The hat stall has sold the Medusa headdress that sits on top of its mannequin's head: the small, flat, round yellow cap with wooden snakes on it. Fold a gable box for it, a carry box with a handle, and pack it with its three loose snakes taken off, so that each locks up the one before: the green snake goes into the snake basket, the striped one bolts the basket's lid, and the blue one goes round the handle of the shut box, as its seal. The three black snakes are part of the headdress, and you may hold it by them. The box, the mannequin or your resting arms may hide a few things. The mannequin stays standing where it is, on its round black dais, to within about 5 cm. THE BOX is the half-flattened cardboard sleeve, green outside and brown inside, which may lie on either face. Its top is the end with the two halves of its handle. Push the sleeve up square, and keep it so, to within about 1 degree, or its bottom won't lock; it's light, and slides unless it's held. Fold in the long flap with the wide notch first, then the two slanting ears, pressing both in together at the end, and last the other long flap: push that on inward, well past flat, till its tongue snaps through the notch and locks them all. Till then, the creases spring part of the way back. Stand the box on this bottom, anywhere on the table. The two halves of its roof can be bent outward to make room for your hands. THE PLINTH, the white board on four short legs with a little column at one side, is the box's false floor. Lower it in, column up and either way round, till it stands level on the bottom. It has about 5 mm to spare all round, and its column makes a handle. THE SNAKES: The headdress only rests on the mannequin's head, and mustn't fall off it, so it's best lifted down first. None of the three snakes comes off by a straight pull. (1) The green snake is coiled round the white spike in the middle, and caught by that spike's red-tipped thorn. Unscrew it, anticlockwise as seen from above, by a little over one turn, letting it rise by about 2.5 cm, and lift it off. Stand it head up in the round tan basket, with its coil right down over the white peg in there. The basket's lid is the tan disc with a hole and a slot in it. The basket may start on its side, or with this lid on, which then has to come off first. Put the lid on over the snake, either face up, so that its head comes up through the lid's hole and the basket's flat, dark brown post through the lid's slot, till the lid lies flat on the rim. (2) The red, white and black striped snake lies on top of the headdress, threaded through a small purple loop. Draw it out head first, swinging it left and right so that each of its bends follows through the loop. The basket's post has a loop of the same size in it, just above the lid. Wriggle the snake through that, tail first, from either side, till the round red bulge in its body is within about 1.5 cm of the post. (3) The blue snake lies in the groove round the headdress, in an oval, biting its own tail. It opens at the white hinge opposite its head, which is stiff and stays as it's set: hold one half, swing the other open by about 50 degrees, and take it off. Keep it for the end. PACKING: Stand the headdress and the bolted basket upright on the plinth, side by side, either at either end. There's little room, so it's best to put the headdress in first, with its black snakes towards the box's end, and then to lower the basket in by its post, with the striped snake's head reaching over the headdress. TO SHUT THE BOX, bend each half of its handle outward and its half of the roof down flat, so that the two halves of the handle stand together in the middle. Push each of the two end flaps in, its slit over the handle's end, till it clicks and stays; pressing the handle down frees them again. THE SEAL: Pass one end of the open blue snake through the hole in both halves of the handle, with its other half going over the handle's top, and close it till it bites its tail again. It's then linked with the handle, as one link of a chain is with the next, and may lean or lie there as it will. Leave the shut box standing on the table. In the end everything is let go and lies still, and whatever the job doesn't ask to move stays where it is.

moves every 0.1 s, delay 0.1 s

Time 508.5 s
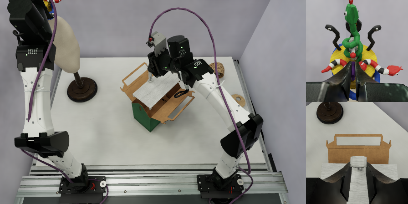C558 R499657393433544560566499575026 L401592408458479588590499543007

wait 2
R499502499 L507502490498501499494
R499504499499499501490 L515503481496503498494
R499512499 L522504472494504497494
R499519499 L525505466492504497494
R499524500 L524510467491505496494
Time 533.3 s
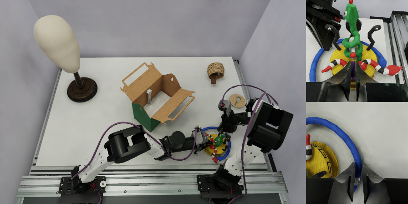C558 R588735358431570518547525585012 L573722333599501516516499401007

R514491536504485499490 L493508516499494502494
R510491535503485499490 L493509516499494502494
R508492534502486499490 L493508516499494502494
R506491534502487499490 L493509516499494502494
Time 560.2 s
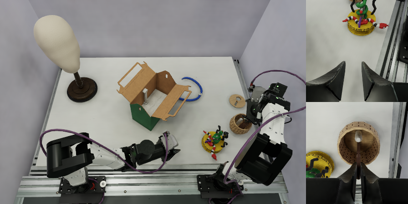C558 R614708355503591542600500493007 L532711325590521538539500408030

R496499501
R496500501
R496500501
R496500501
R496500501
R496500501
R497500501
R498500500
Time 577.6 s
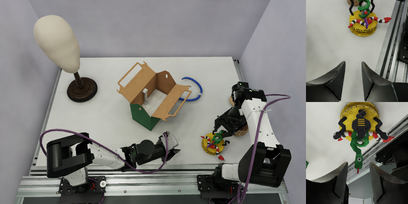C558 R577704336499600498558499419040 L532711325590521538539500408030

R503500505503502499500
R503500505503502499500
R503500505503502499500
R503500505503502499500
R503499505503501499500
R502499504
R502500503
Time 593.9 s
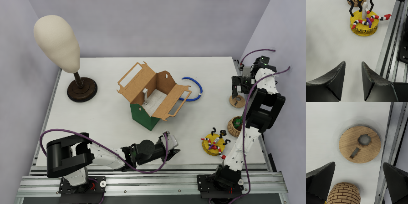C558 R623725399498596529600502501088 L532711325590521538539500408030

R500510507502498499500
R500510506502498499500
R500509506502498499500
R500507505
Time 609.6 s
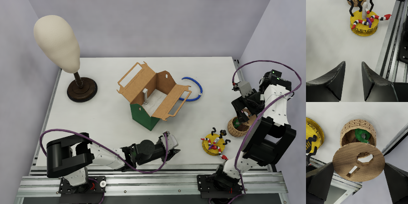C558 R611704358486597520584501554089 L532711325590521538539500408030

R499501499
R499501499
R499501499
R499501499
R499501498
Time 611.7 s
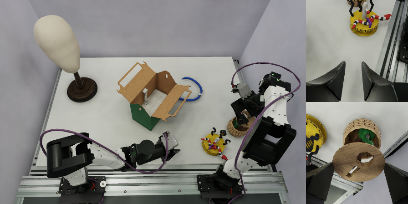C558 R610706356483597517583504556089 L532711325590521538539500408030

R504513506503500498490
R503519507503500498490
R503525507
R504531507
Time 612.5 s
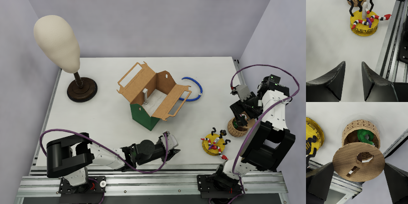C558 R610707356487596523583498556089 L532711325590521538539500408030

R504541507496500501490
R504543507496500501490
R504545508496500501490
R504548508496500501490
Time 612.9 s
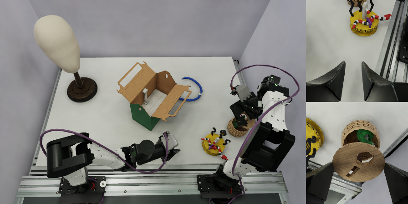C558 R610707356487596524583497556089 L532711325590521538539500408030

R504551508496500502490
R504551508496500502490
R504551508495500502490
R504551508495500502490
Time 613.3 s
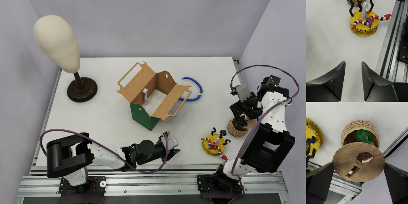C558 R610707356488596525583496556089 L532711325590521538539500408030

R504551508495500502490
R504551508495500502490
R504551508495500502490
R505551508495500502490
R505550508495499502490
R505550508495499502490
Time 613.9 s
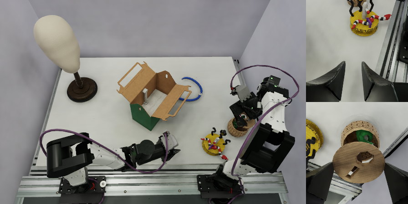C558 R610707356488596526583496555089 L532711325590521538539500408030

R500500500500500500490
hold
R499502499
R500505499
R501504500498500504490
R501502501499499506490
R503502503499499508490
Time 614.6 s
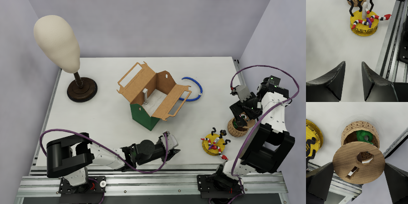C558 R610707356486596526583497555089 L532711325590521538539500408030

R504503505499499509490
R503503505499499506490
R503503505499499503490
R503503505
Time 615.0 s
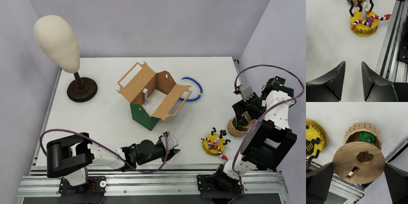C558 R610707356479594526583504555089 L532711325590521538539500408030

R503503505
R503503505
R503503505
R503503505
R503503505
R503498505
R503492504
R503487504500501500490
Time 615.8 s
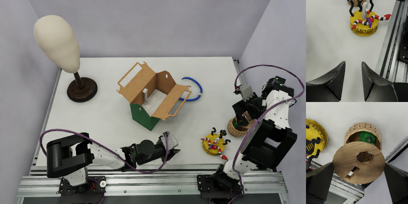C558 R610707356478594525583505555089 L532711325590521538539500408030

R503482503
R503485504
R503491503
R502498503
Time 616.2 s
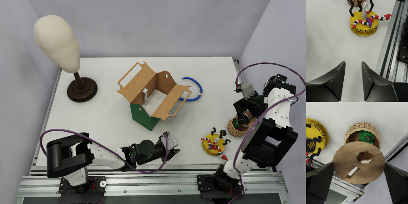C558 R610705357477594524583506556089 L532711325590521538539500408030

R502501503
R502504503
R503506504
R502506503
R502504503
R502503503
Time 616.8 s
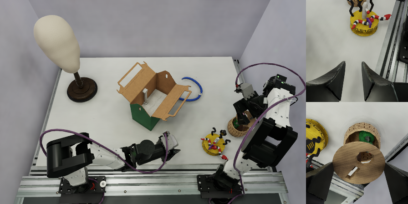C558 R611706357477594524583506556089 L532711325590521538539500408030

R502502503
R502502502
R502502502
R502502502
R502501502
R502501502
R502501502
R502501502
R502501502
R502501502
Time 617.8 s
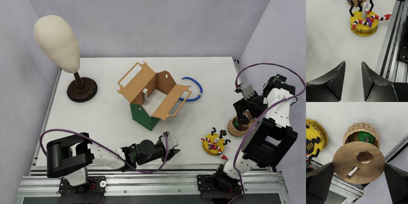C558 R611706357478594525583505555089 L532711325590521538539500408030

R501501501
hold
hold
hold
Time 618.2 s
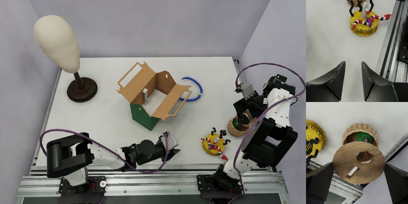C558 R611706358478594525583504555089 L532711325590521538539500408030

hold
R500502501501503500490
R501503502502505499490
R501504502502505499490
R501502502502504499490
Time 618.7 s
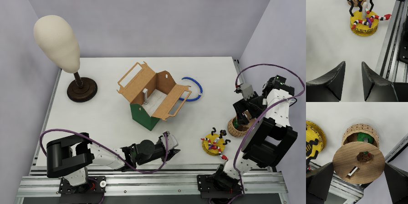C558 R611708357478594525584505554089 L532711325590521538539500408030

R502500503502503498490
R501500502502502498490
R501500502
R501500501
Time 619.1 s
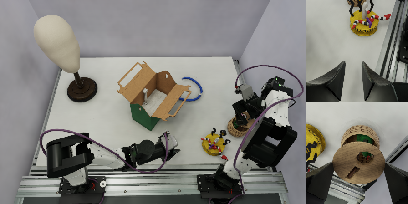C558 R611710358479594526585505552089 L532711325590521538539500408030

R501501501
R501503500
R501502500
R501502501
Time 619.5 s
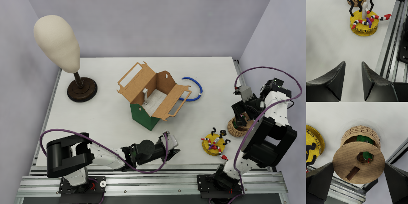C558 R611712358479594526585505552089 L532711325590521538539500408030

R501502501
R501502501
R501502501
R502502501
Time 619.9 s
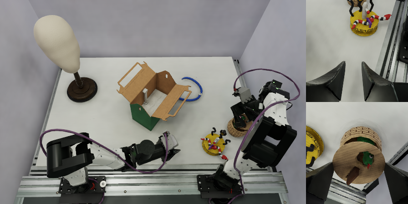C558 R611714357479594526585505552089 L532711325590521538539500408030

R502502501
R502502501
R502503502
R502502502
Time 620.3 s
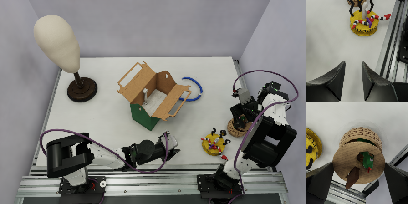C558 R611716357479594526585505552089 L532711325590521538539500408030

R502504502
R502505502
R501505501
R501505501
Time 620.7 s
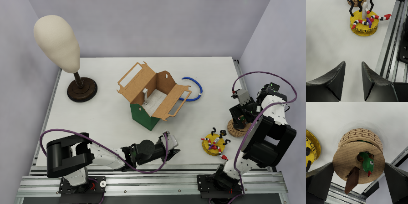C558 R611718357479594527585504552089 L532711325590521538539500408030

R502506502
R502505502
R502506502
R500500500500500500490
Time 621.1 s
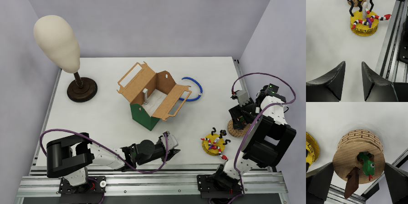C558 R611720358480594528585503552089 L532711325590521538539500408030

R500500500
hold
hold
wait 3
R499499500500500500514
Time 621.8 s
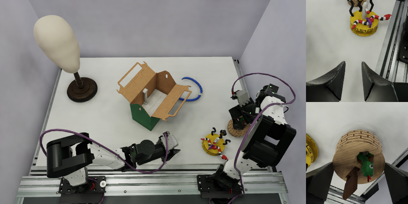C558 R611720358480594528586503552089 L532711325590521538539500408030

R499499499500500500509
R499499500500500500508
R499499500
hold
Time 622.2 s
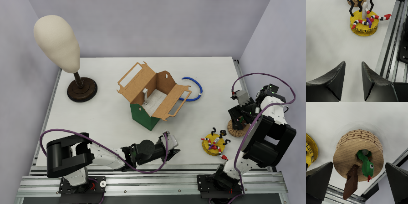C558 R611720358480594528586503552096 L532711325590521538539500408030

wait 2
R499476500
R499453499
R491444495499493499500
R482446489499486498500
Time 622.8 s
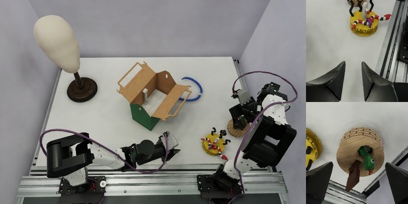C558 R611715358479594527585504552096 L532711325590521538539500408030

R469466476495479498500
R462481470493474498500
R462489471494471496500
R466494472494471495500
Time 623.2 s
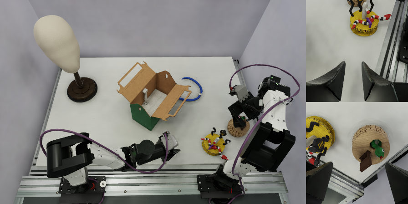C558 R604705354475595521576505564096 L532711325590521538539500408030

R467498469493471495500
R469500469493471494500
R470500469493471494500
R470500469493471494500
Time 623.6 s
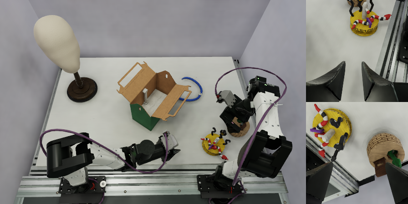C558 R592704348473596510557507582096 L532711325590521538539500408030

R471499470493472494460
R472500469493472494460
R476507471494474494460
R481512474495478495478
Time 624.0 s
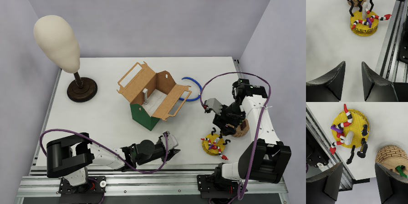C558 R582703341475597498533510594056 L532711325590521538539500408030

R487514479495483495482
R495509487501471497492
R500504494507458499500
R503501497511445501500
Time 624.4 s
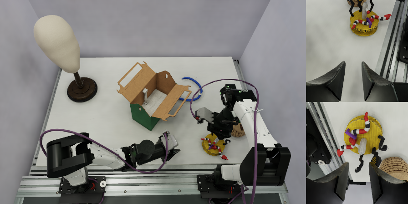C558 R576707336477597490513514598037 L532711325590521538539500408030

R504500498513438502500
R503506497509451501500
R503512496504467499500
R503515496501482498500
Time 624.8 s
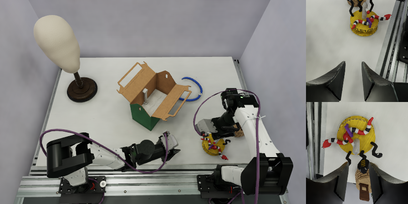C558 R576707336478597491467501594037 L532711325590521538539500408030

R504514498501490498500
R504512500501493498500
R504511501501495497500
R504511501501496497500
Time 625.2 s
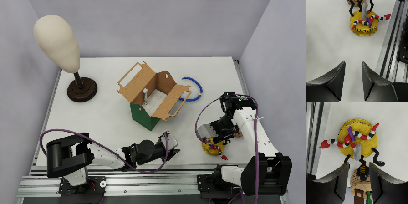C558 R575711335478597489458501591037 L532711325590521538539500408030

R505511500501497497500
R505509500501497497500
R504505500501497497500
R504503500501497497500
